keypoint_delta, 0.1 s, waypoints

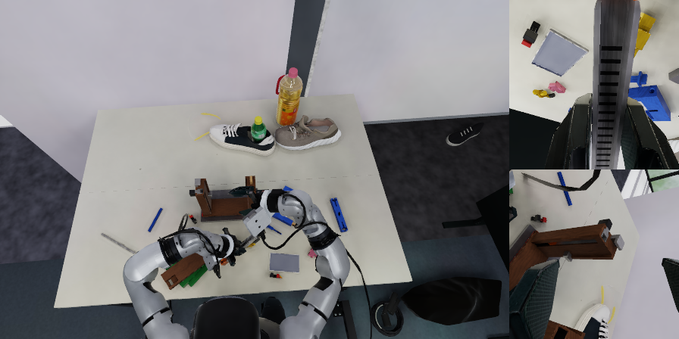R -42 736 292, -84 50 19, -39 -81 43, 68. L -33 919 216, 51 85 12, -47 16 87, 16. Camera 1035, 0 88 47, 100 -1 0

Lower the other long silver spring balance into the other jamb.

R523488452553533534505536487 L475465503561453503548450534
